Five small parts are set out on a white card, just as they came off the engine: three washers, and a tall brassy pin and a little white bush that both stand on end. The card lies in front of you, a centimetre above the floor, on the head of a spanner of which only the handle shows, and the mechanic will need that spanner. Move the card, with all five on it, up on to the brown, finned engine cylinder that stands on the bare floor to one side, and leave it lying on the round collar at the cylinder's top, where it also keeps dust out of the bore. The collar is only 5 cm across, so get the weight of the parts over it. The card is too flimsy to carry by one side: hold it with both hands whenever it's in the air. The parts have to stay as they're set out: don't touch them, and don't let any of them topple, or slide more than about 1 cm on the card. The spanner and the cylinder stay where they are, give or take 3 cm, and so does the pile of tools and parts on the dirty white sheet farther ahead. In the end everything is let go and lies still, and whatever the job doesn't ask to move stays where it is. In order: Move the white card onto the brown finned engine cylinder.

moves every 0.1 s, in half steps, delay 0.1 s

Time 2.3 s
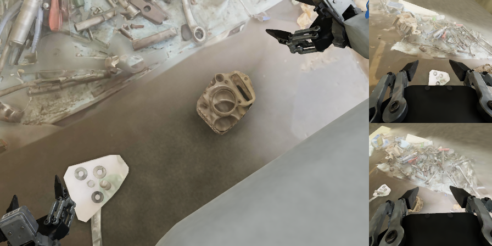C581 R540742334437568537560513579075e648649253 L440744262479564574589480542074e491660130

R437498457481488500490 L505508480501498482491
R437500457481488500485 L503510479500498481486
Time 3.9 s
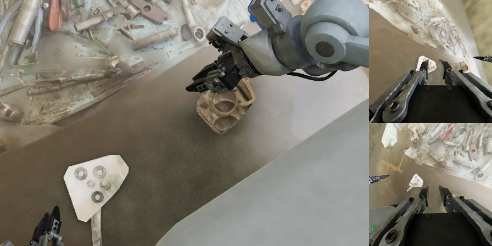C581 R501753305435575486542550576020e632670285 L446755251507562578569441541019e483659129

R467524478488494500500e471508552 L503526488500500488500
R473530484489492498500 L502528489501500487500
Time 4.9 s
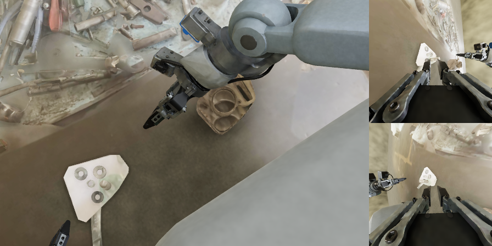C581 R482770290440566455531571563017e606680306 L449771246523554581548421539017e473667135

R473548484481492496500e426508542 L501546487501498482500e462522524
R480544490484492495500 L502540489501500482500e461520523
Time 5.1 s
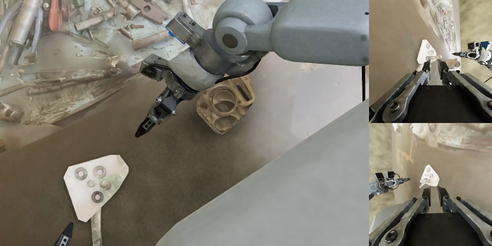C581 R478774287442562448529576558017e598681309 L449775245526551582542418538017e469670137

R484542488483490497500 L506536490501500482500
R481536489485492498500 L502534492500498484500
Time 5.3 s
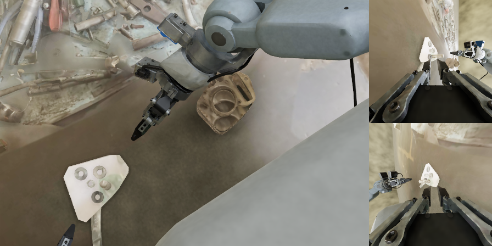C581 R476778285444559441527580554017e591682312 L450778244530548582536415537017e467672139

R492530498490496497500e446494528 L501526494500500488500
R497524498490494497500e444488532 L500520496500500488500e471510517
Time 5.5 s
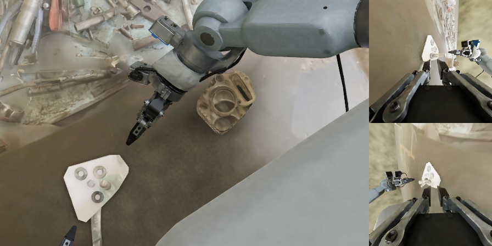C581 R474780284445556438527582550017e585683314 L450780244532547583532413537017e465673141

R497522498489492498500 L500516496501500487500e468508518
R494520499489494498500 L503518495500500488500
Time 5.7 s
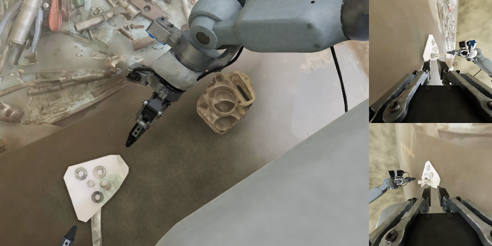C581 R473781283447553434525584548017e580682316 L450782243534545583528411536017e462675143

R497520501490494497500 L502516497500500488500
R496518500492494498500e443490517 L502512497502500489500
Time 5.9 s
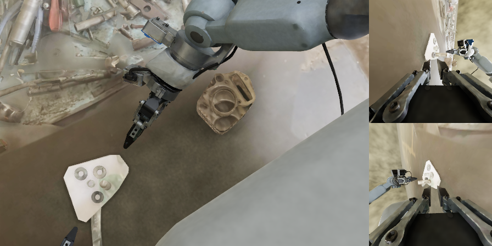C581 R473783282449551431525586545017e575682317 L451783243535543583524410536017e460676145

R496512502e457486521 L501510498500498493500
R503516502495494497500 L502512497499498490500e476504513
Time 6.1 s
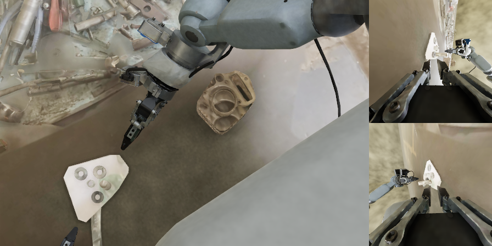C581 R472784282450550429524587543017e570682318 L450784243536542583522409536017e459677146

R501514498486492496500 L503510499501500487500e468508523
R497512501490496497500 L500510496500502493500
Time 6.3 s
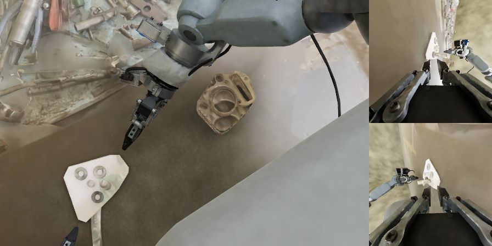C581 R472784281452545425523589539017e565682318 L451784243538539584517408535017e457677148

R501512510 L501506498
R508508507
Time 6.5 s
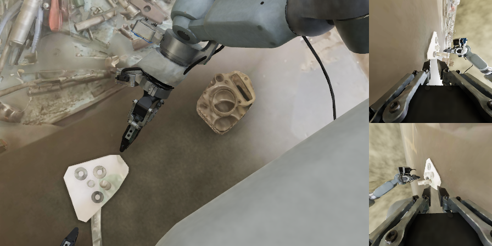C581 R471785282453546425524589539017e562682317 L451785243538539584517408536017e456678149

R503502502
hold
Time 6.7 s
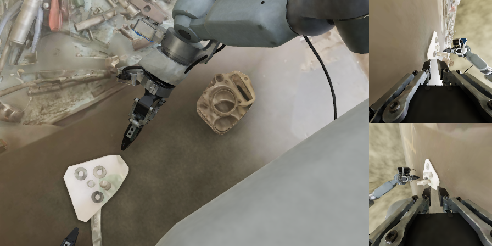C581 R472786282453546425524589539017e561682317 L451785243538539584517408536017e456678149

hold
R500508500 L502508501
R497516501 L501514503
R493524496 L498520508501498498500
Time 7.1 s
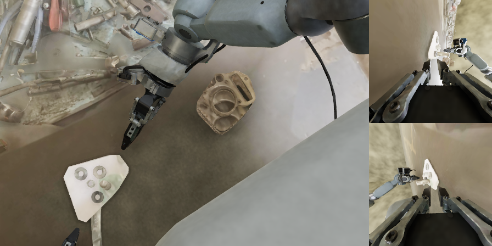C581 R471787282453546425524589538017e560683316 L451786243538539584516408536017e456679150

R494528494500502500500 L498526511
R493526491 L502524513
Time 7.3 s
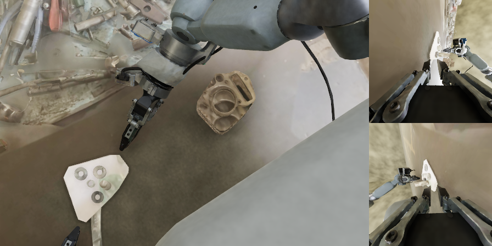C581 R470789282452545425524589538017e557684314 L451789244538539584515408536017e456681152

R495524490e472504488 L503518514e491508515
R490514485e480500495 L506510517e490502508
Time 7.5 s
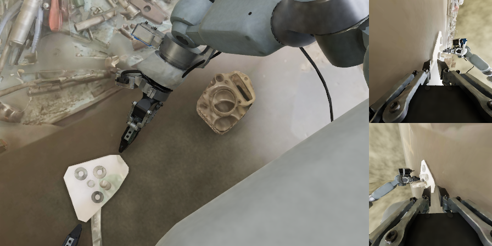C581 R469791280451545425525589537017e554684312 L451790245537538584515408535017e456682154

R493510484 L509506517
R495504492 L504502512
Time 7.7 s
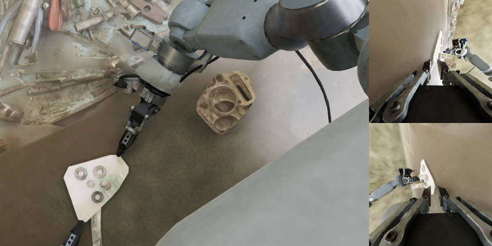C581 R469792279452545425525589538017e552685312 L452792246538539584515408536017e455682155

R495500490 L502498515
R494500487 L504498516
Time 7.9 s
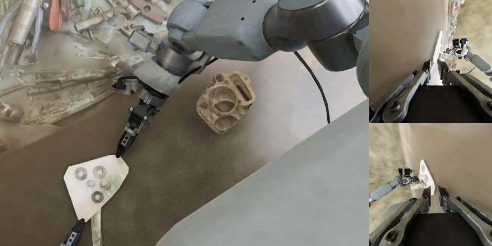C581 R468792278452546425525589538017e552685312 L452792247538539584515408536017e455683155

R492500486 L506496517
R493500491 L503498514
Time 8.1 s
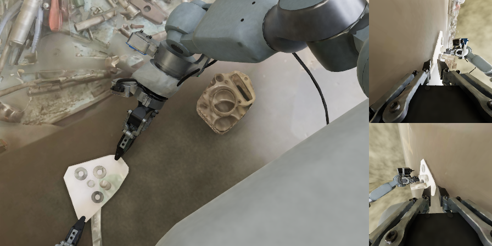C581 R468792278452546425525589538017e552685311 L453792248538539584515408536017e456683155

R493498491e493494508 L501498510e487494499
R493498491e495492509 L502498508e485494498
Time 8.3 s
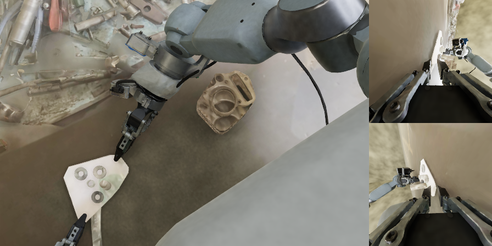C581 R466792277451545425525589537017e552684312 L453791250537538585515408536017e455683156

R501504494503496499495 L503502502499500502495
R498504496502498501495 L502502504499500502495
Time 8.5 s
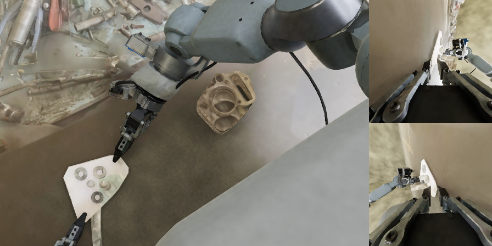C581 R467792276452546425525589538016e551684312 L453792250537539584515408536015e454682156

R498504499502500501493 L502502501500500500494
R498504499 L500502500
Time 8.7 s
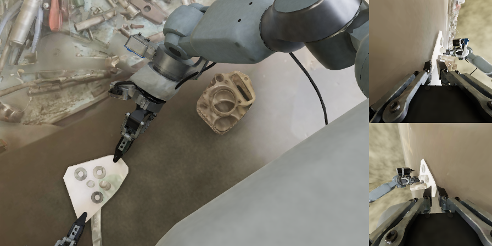C581 R467792276452546425525589539012e551684312 L453792250537539584515408536012e454682156

R499504497500500500493 L500502500502500501494
R499502497500500500494 L499500502502500501494
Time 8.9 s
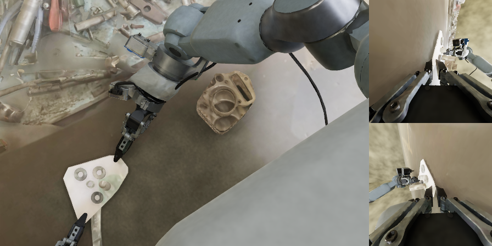C581 R467793277452546425525589539008e551684312 L453792250537539584516408536008e454683156

R499502497500500500495 L499500502500500500495e487496502
R501500498500500500495e490496501 L499500502500500500495e487496502
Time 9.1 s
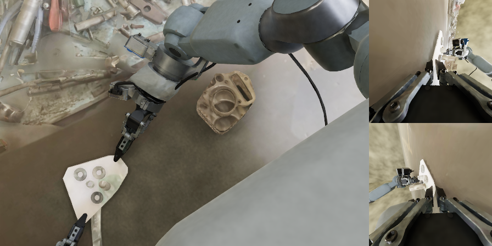C581 R467793276452546425525589539008e551684312 L453792250537539585515408536007e454683156

R501500498500500500495 L501500503500502500495
R501500498500498500504 L501500503500502500504
